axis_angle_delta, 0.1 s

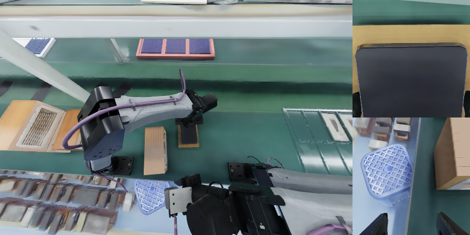R -62 6 136, -9 65 -75, 99 13 0, 40. L 239 -35 45, 14 -1 -99, 7 -100 2, 84. Camera 57 9 568, 35 4 -94, 5 -100 -2

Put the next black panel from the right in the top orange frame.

right position: 0.0 0.0 0.0; gripper: 4.0
left position: 0.1 0.0 -0.4; rotation: 0.56 0.73 -0.40 0.6; gripper: 4.4
